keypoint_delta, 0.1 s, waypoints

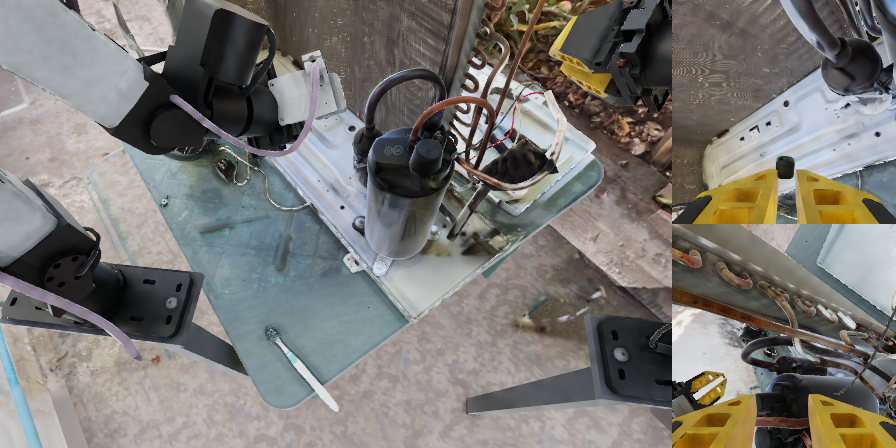R 228 320 354, -55 53 64, 68 74 -2, 26. L -75 417 381, 44 69 58, 24 53 -81, 7. Camera 722, -6 89 45, 100 7 0

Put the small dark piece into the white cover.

R474492476505487512490488505 L508477488518475515523475505
